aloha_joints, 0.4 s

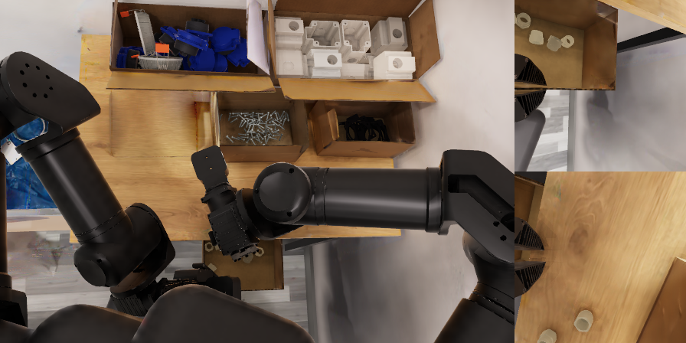R joints 74 -164 -64 -121 -170 27 -74, 255 -31 14, 7 -20 -98, 64 -74 20, 11. L joints 91 153 38 -144 82 5 53, 150 -47 -59, 21 -61 -76, -94 -34 1, 4. Camera 143 50 865, 26 -7 -96, 30 -94 15
[1.584, 2.668, 0.667, -2.507, 1.435, 0.091, 0.924, 0.04, 1.297, -2.864, -1.117, -2.105, -2.967, 0.480, -1.296, 0.12]

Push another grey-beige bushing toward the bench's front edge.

[1.584, 2.668, 0.667, -2.507, 1.435, 0.091, 0.924, 0.00, 1.278, -2.848, -1.122, -2.096, -2.963, 0.482, -1.300, 0.11]
